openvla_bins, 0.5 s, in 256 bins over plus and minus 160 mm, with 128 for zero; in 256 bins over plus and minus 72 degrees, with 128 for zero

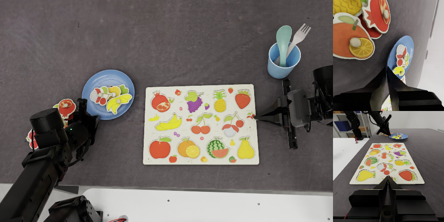R 231 17 830, -84 16 52, 3 -94 34, 0. L -188 22 893, 32 -37 87, 17 -88 -44, 4. Camera 842, -13 -33 -93

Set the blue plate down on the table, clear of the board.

128 128 129 128 128 128 0 128 128 128 128 128 128 0
